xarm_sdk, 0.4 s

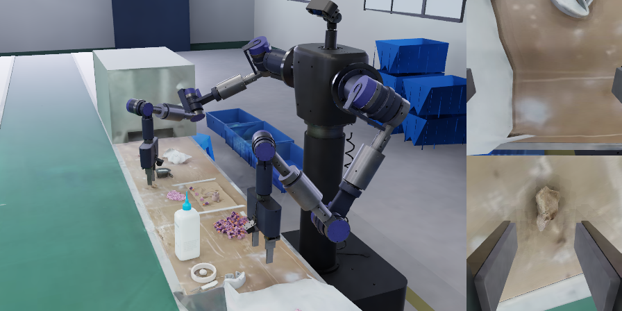R 578 -323 35, 0 0 -100, 43 90 0, 36. L 412 475 105, 0 -1 -100, 2 -100 1, 90. Camera 944 1675 877, -32 -88 -34, -94 35 0
right.set_servo_cartesian([577.5, -323.0, 35.4, 180.0, -0.2, 154.7])
right.set_gripper_position(340)
left.set_servo_cartesian([412.4, 475.4, 105.2, 179.5, 0.0, 1.0])
left.set_gripper_position(849)

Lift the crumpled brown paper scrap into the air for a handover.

right.set_servo_cartesian([577.3, -322.7, 19.8, 180.1, 0.0, 154.5])
right.set_gripper_position(38)
left.set_servo_cartesian([411.4, 473.5, 104.2, 179.4, 0.1, 0.9])
